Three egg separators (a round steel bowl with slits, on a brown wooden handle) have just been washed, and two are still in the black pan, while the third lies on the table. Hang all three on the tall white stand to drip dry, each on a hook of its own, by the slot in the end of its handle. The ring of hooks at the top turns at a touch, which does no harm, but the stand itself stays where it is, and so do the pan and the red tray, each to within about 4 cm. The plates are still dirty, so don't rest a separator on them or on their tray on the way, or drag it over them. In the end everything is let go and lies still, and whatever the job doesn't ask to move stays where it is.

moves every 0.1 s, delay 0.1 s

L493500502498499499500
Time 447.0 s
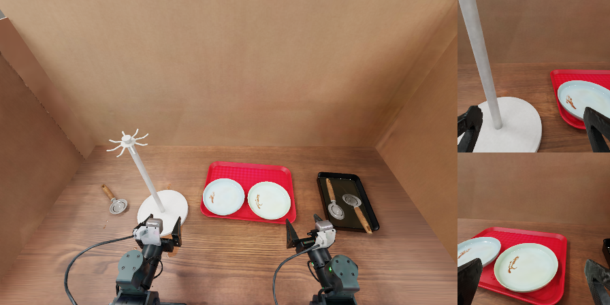C547 R558658325483502599599504517095 L446660329511508599599499489095

L485501505496497498500
L474500509492495496500
L470496511490496495500
L475488511493498495500
L476482512495500495500
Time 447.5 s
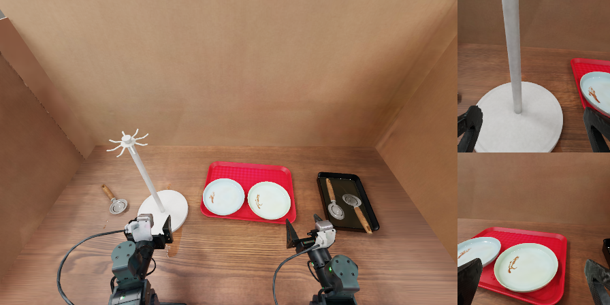C547 R558658325483502599599504517095 L434666332499523597600494503095

L474482514494500495500
L470483515493499496500
L468483517494499497500
L466483517494498498500
L465485517493497498500
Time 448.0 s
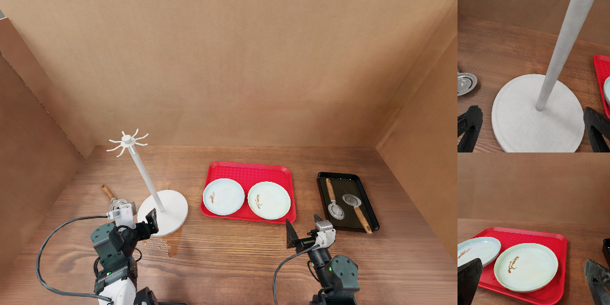C547 R558658325483502599599504517095 L420666337493539592598485514095

L464485517492497498500
L461485517492496499500
L460484518493496500500
L459485518493495500500
L457487517491494499500
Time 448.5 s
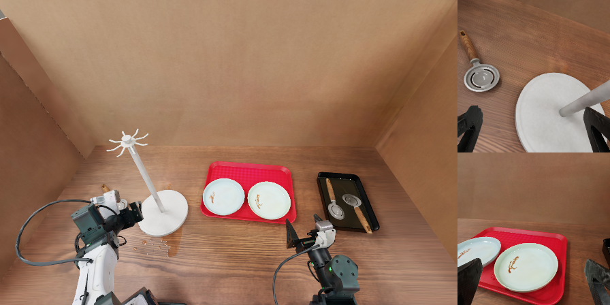C547 R558658325483502599599504517095 L406667343490556582595480525095

L455488516491493500500
L453488516491493500500
L452489516491492500500
L453489516491492500500
L452490516490492500500
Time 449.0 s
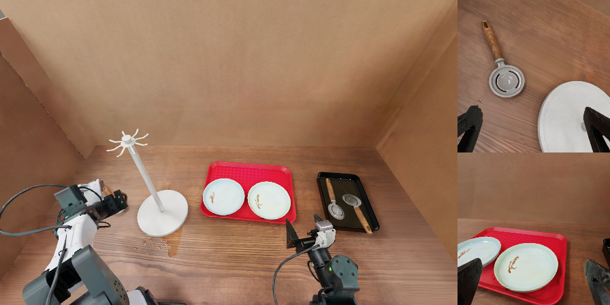C547 R558658325483502599599504517095 L390668349487571569590479538095

L451491516490492499500
L451491516490492500500
L454497519489491499490
L457502523488490499490
L463504521490491499495
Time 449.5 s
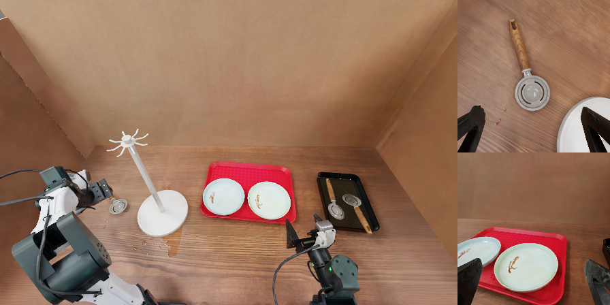C547 R558658325483502599599504517095 L374669355486584553584482551088

L471511523490490499481
L479515528490490498481
L483518532490491498491
L485519529490491498482
L486515525492492499482
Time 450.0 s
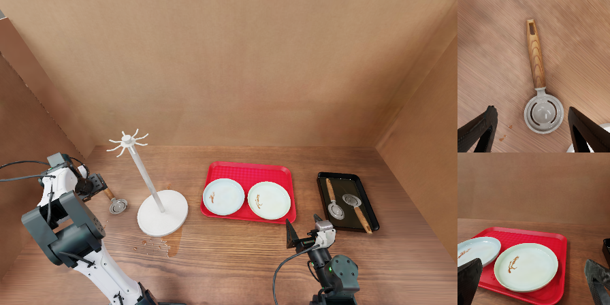C547 R558658325483502599599504517095 L365678365486593533577489563058

L487510522494493500491
L489507519496494501500
L491506517497495501500
L493505514497496501500
L494504512498497501492
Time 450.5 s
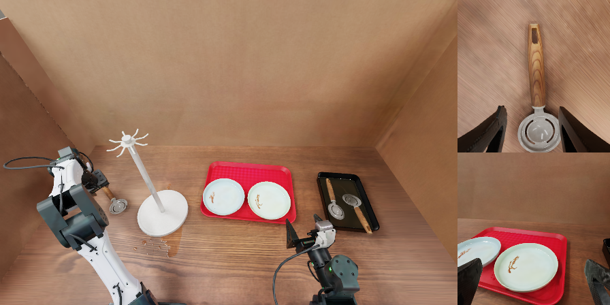C547 R558658325483502599599504517095 L363683371487596525572492569049

L495504512498497501492
L495504511498497500500
L495504512
L496505512498498500500
L497503510
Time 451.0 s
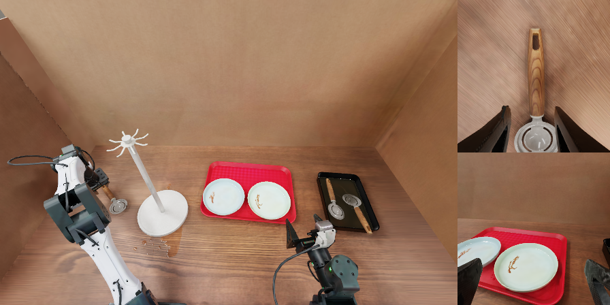C547 R558658325483502599599504517095 L361685374487597521570494571042

L498502509
L498500506
L498499505
L498499505
L499499505
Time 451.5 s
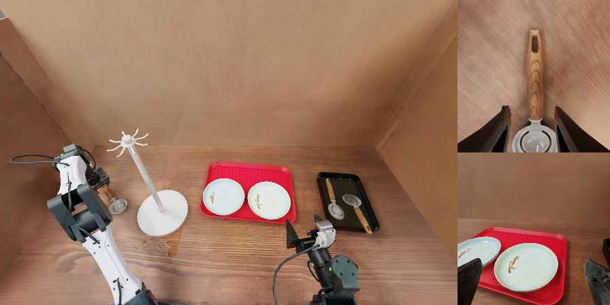C547 R558658325483502599599504517095 L361686375487597520569495572042

L499500504
L500501503
hold
hold
hold
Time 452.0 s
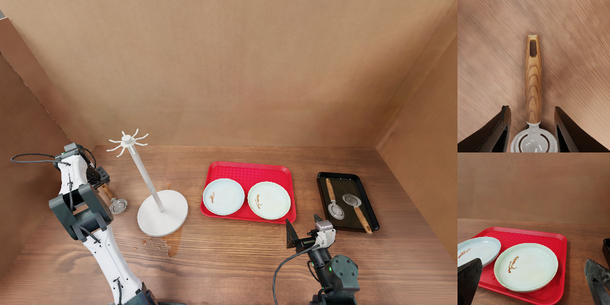C547 R558658325483503599599504517095 L361686376486597520569495572042

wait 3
L499505501
L497510503499500499500
L494521506498500498500
L491530508498500497500
L492534507498500497495
L493532505499500497495
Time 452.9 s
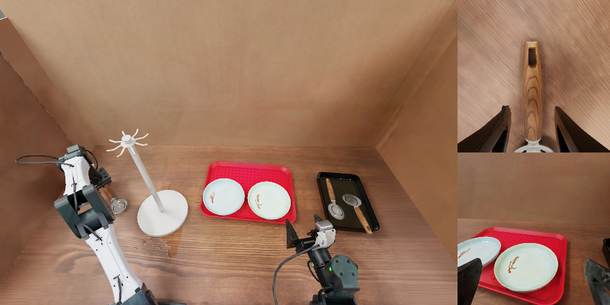C547 R558658325483503599599504517095 L359693378488598518569496572041

L495523503
L495515502
L494508503
L496507501
L497506500
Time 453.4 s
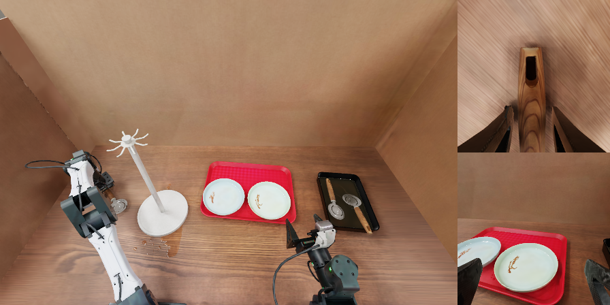C547 R558658325483503599599504517095 L358701380489598516569496572037

L497505499
L498505498500500499495
L498505498500500499495
L498505499500500499494
L498504498500500499494
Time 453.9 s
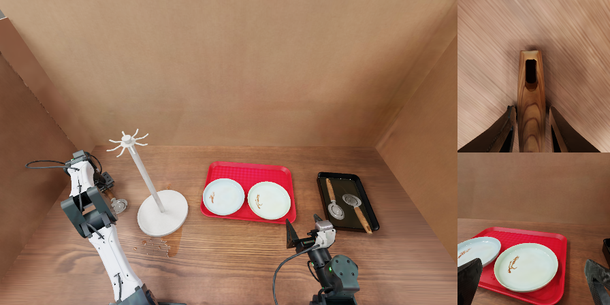C547 R558658325483503599599504517095 L358701380489598517569496572032

L499504499500500499494
L500504499500500499494
L500504499500500499494
L501504499500501499494
L501504499500501499495
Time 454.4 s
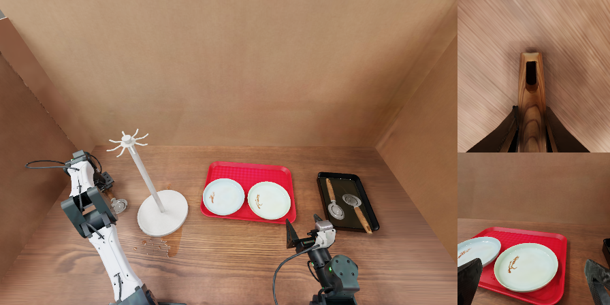C547 R558658325483503599599504517095 L357701380488598517569496572024

L501504499500500499495
L501501499500500499507
L501498499
L501485499501500500500
L501473499503500501500
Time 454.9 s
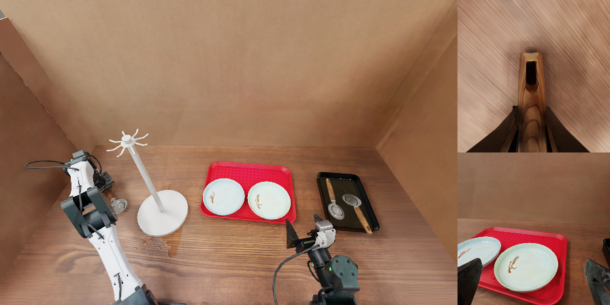C547 R558658325483503599599504517095 L357701380489598517569495572024

L499456501506500504500
L499439501508500507500
L499434500509500507500
L497430503510500509500
L496442504509500508500
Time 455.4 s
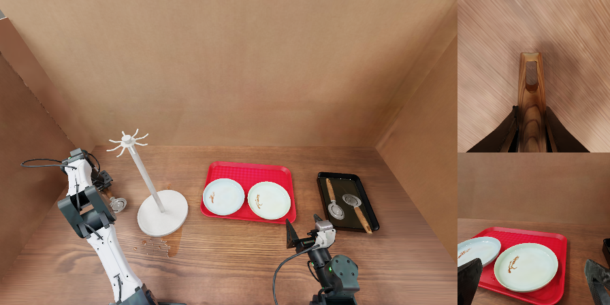C547 R558658325483503599599504517095 L358695380488597519569494572024

L498458501506500506500
L499469500504500504500
L500471500504500504500
L499469500504500504500
L499469500504500504500
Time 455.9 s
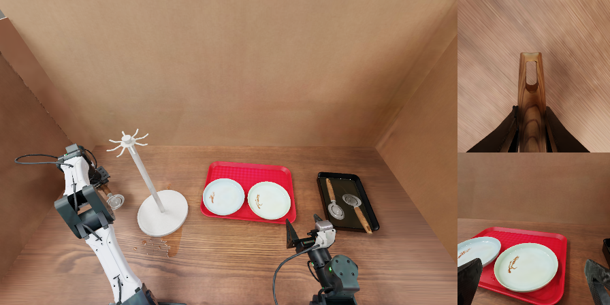C547 R558658325483503599599504517095 L358690380486597522569494572024

L498469501504500504500
L499474500504500504500
L499484500502500502500
L499495500
L499503500
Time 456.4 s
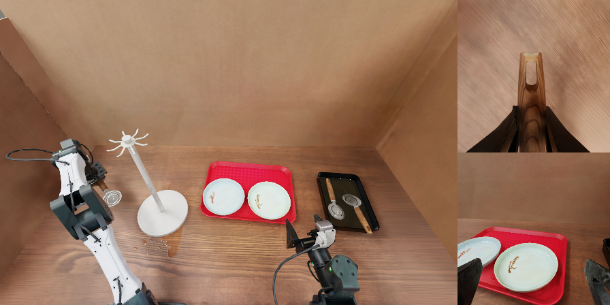C547 R558658325483503599599504517095 L358682380483595526570493571024

L498504502
L498505502
L498505501
L499506501
L499508500
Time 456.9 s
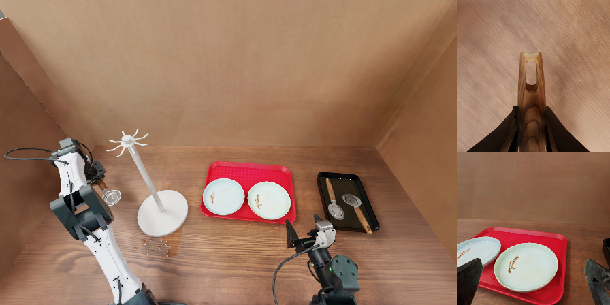C547 R558658325483503599599504517095 L357680381482595527570493571024

L500508500
L500508499
L501507499
L501504499
L500503499
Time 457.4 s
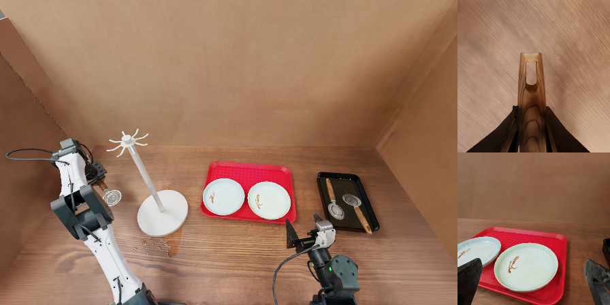C547 R558658325483503599599504517095 L357682381483595526570493571024

L500502499
L501502499
hold
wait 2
L503494496502502501500
L507488492505503502500
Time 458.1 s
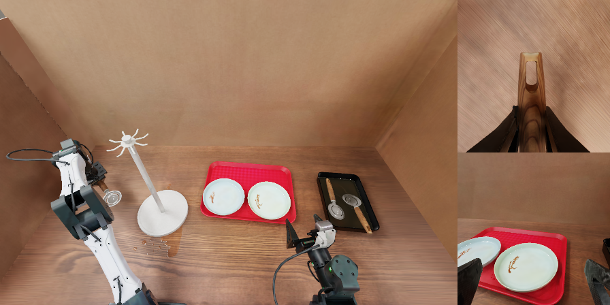C547 R558658325483503599599504517095 L357683381483595526570493571024

L515466483510506504500
L519436479518509507500
L522415476524512510500
L517430485519510508500
L522441483517511506500
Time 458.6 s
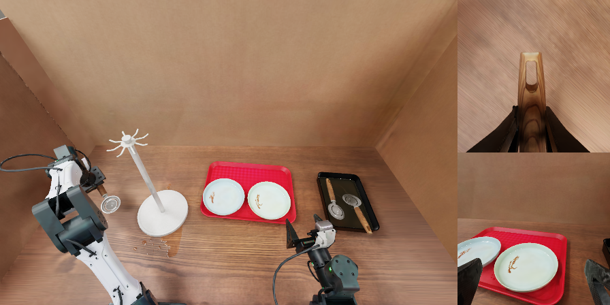C547 R558658325483503599599504517095 L362670372479588543576487563024

L526450481517513505500
L532446472519514505500
L531430472524515508500
L533423474526516509500
L537428474525518509500
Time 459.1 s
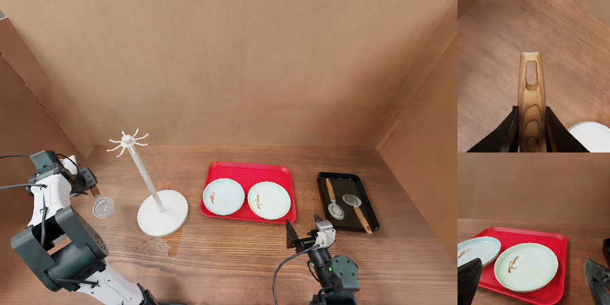C547 R558658325483503599599504517095 L369654362480576562584481551024

L539436475524518508500
L545444474523519508500
L551449475524519508500
L553457477522518507500
L552464480520516506500
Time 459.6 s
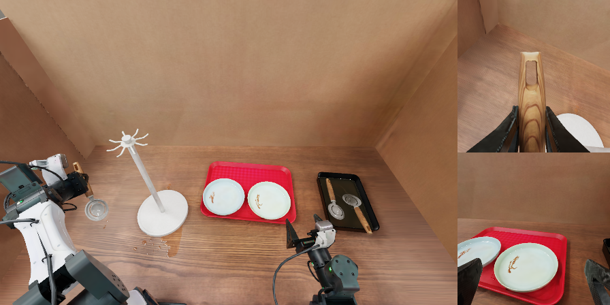C547 R558658325483503599599504517095 L381632350485552584593479530024

L549470482517515505500
L548473482516514504500
L547473481516513505500
L547473480517513505500
L546474480516513504500
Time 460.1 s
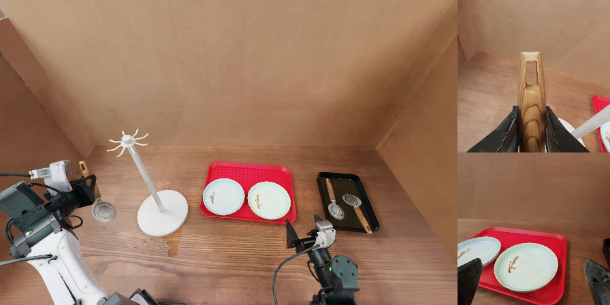C547 R558658325483503599599504517095 L397622341494532595598482512024

L546476480515513503500
L546477480515513502500
L546479481515513502500
L542481483514513501500
L537486486511512500500
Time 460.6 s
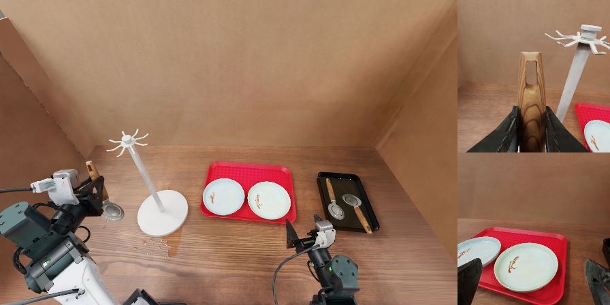C547 R558658325483503599599504517095 L411611333504510599600492497024

L530491489508510498500
L525494496508510498500
L520495502508509499500
L518498504507509498500
L516501505505508497500
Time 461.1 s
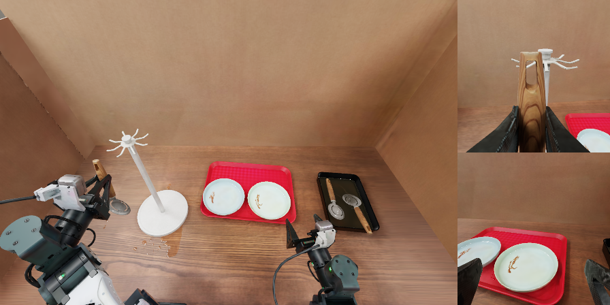C547 R558658325483503599599504517095 L420605331515494599599500485024

L513502503503506496500
L509502504503505497500
L507502506503505498500
L506503508503505498500
L505505507502504497500
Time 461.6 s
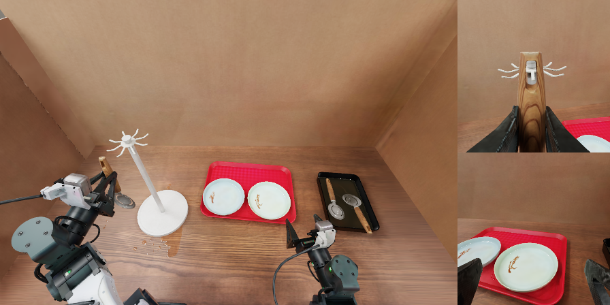C547 R558658325483503599599504517095 L423604333521488597598503479024

L504504504500502496500
L503503501500501496500
L502502500
L502502500
L502502500
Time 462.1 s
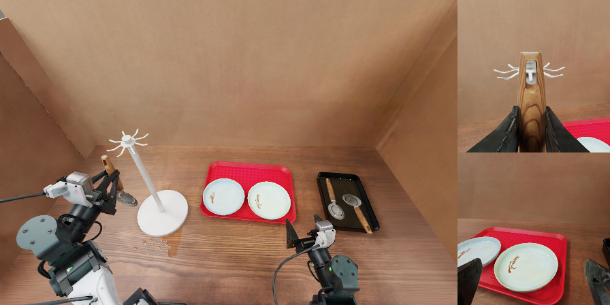C547 R558658325483503599599504517095 L424605334524487596597501476024

L502501500
L502500500
hold
hold
hold
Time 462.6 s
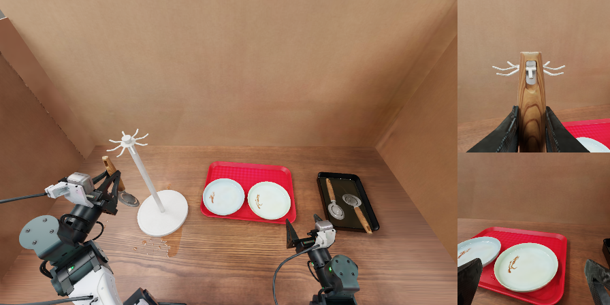C547 R558658325483503599599504517095 L424606334524487596597499476024

hold
L501504503
L502508505
L501507505
L500506505
L500504506
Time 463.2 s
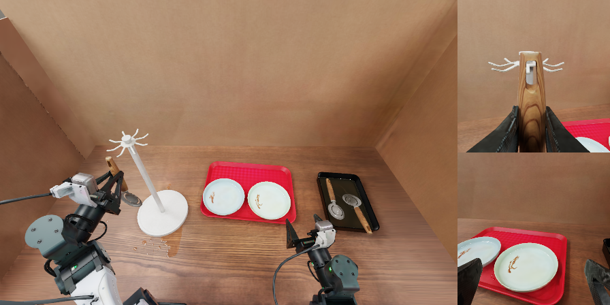C547 R558658325483503599599504517095 L425607335524487596597498475024

L500506506
L499506506
L499505507
L499503508
L498502506500498503500
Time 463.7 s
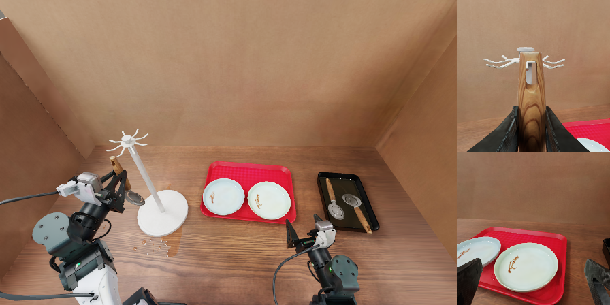C547 R558658325483503599599504517095 L426609338525487596597497475024

L498501504500498503500
L498500502
hold
hold
hold
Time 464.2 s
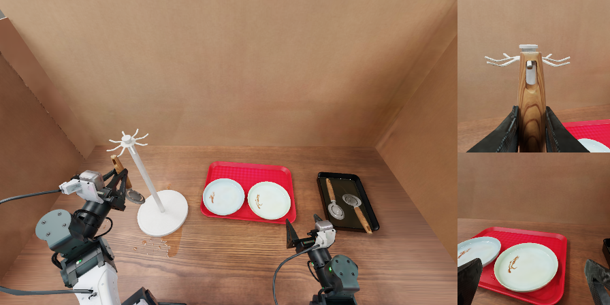C547 R558658325483503599599504517095 L425610339523487596597498476024

hold
hold
hold
L500498500
L500497500
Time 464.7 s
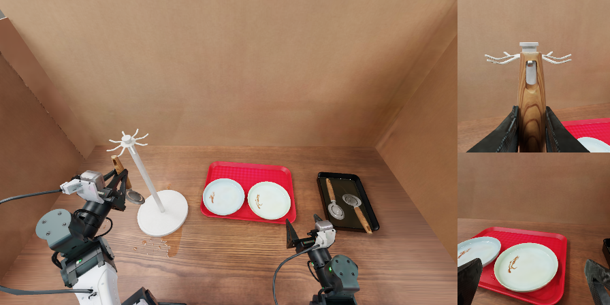C547 R558658325483503599599504517095 L425611339523488597597499476024

L501497500
L501496500
L501496503
L501495505
L501495508
L501495509
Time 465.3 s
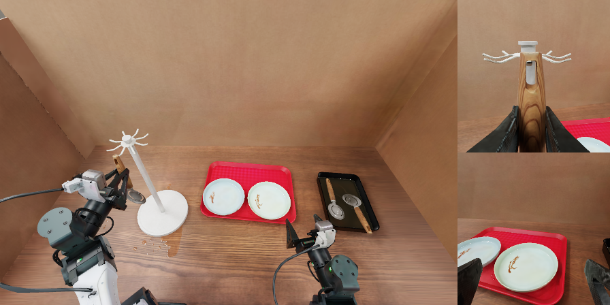C547 R558658325483503599599504517095 L426611340524488596597499476024

L501496509
L500497509
L500496508
L499497508
L500497508
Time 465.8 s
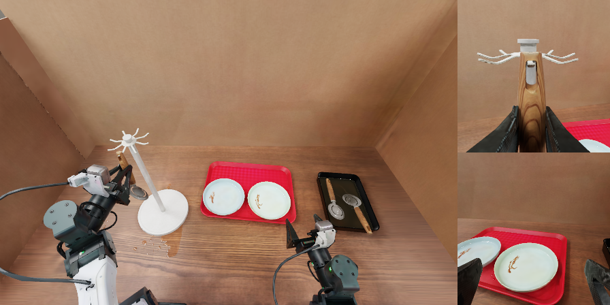C547 R558658325483503599599504517095 L426612344524489596597498476024

L499496506
L499495503
L499494501
L500494501
L500494501
